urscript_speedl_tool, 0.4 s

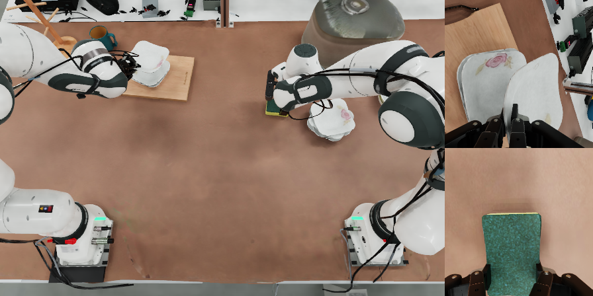R 247 1009 571, -1 100 -1, 16 1 99, 54. L -362 895 704, 39 66 64, 40 -75 53, 9. Camera 1032, -1 93 36, 100 1 0

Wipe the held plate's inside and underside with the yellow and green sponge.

speedl(in_tool([-0.002, 0.000, 0.001, 0.00, 0.00, 0.00]), a=5) # right
rq_move(1) # right
speedl(in_tool([-0.004, -0.009, 0.009, 0.00, 0.00, 0.01]), a=5) # left
rq_move(254) # left
